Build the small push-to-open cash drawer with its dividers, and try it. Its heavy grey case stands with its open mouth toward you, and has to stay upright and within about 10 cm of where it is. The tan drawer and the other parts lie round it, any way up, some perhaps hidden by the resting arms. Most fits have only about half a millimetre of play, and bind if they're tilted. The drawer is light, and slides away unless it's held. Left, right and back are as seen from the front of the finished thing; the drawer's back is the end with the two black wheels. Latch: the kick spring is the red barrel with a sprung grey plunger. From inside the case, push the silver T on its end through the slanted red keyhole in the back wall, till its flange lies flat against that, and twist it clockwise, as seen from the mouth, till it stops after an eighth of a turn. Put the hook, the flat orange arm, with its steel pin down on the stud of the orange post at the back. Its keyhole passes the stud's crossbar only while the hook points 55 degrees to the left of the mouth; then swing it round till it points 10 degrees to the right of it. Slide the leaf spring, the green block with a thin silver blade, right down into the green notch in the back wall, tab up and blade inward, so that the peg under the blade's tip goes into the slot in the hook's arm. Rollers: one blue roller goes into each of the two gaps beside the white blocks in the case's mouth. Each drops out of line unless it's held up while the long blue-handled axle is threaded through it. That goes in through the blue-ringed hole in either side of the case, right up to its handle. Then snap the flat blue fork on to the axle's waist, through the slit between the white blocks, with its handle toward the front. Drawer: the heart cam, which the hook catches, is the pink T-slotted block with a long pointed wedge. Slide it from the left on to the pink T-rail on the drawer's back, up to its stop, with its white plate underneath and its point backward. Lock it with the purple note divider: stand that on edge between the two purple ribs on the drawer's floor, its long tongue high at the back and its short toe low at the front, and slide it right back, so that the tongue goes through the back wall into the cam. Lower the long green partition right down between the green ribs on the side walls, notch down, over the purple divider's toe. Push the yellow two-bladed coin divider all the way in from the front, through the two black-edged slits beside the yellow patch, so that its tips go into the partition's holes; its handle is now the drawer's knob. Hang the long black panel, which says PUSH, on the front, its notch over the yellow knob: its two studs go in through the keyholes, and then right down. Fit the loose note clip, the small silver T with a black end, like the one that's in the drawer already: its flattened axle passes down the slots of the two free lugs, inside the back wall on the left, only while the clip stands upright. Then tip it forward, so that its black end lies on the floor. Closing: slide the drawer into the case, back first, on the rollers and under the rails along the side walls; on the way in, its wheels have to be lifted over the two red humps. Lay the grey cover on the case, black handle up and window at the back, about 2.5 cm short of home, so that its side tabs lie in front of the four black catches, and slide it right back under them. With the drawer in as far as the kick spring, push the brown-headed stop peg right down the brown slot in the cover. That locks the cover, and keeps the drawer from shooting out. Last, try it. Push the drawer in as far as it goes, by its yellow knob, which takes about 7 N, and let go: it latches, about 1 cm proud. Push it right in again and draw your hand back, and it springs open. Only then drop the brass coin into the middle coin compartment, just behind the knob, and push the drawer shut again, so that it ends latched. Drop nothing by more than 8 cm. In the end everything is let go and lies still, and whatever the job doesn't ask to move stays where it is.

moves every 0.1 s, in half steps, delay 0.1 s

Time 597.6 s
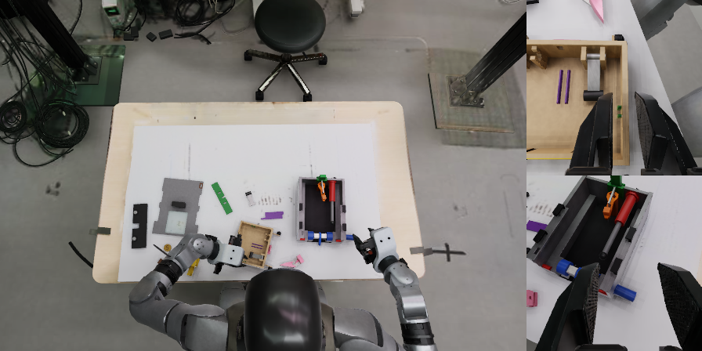C572 R565741293467561572592505538040e583705216 L492769274571567481476498403015e439713249

R418510508488470505500 L467462528500480496500
R418506504488468503500 L467462532500472494500
R414506500488466501500 L464460534502466496500
R430504497490470500500 L469468529502470498500
R429506487488468499500 L471468529502466496500
